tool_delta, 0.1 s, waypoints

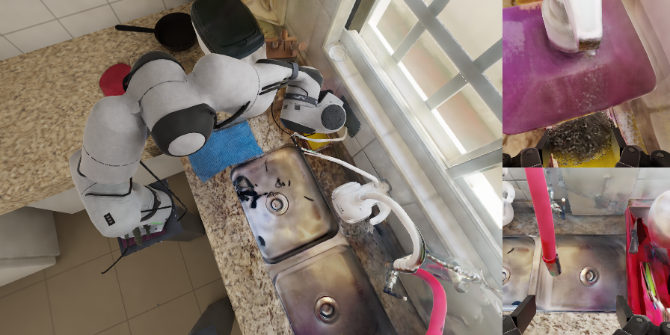R 185 584 -290, 45 87 21, 39 2 -92, 88. L 236 908 478, 5 90 44, 98 -13 14, 65. Camera 978, 0 95 30, 100 0 0

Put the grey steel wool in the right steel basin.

L502497482501499501461
